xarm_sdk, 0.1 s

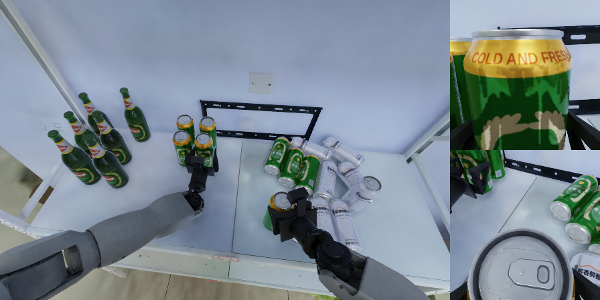R 436 -53 169, 77 39 -51, 45 -89 -1, 66. L 661 219 91, 99 0 16, 0 -100 -1, 77. Base. Head 8 52. Camera 149 68 767, 61 9 -79, 15 -99 0
right.set_servo_cartesian([435.9, -53.5, 168.7, -179.3, -59.7, 26.4])
right.set_gripper_position(626)
left.set_servo_cartesian([660.6, 219.3, 91.3, -4.0, -80.6, -176.2])
left.set_gripper_position(730)
base.move(0.0, 0.0, 0.0)
head.move(8.0, 52.3)

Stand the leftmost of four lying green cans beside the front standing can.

right.set_servo_cartesian([436.0, -53.2, 168.8, -179.2, -59.7, 26.3])
right.set_gripper_position(239)
left.set_servo_cartesian([660.6, 218.9, 91.3, -4.0, -80.6, -176.2])
left.set_gripper_position(763)
head.move(8.0, 52.4)
